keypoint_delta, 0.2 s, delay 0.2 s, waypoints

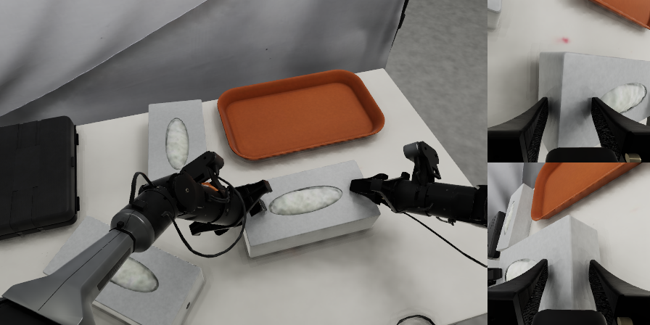R 234 648 407, -66 55 51, 71 69 17, 46. L 8 650 357, 48 81 34, 79 -57 22, 50. Camera 733, 0 81 59, 100 0 0

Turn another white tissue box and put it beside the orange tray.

R508530496477487478506519489 L508525489523488493488514485
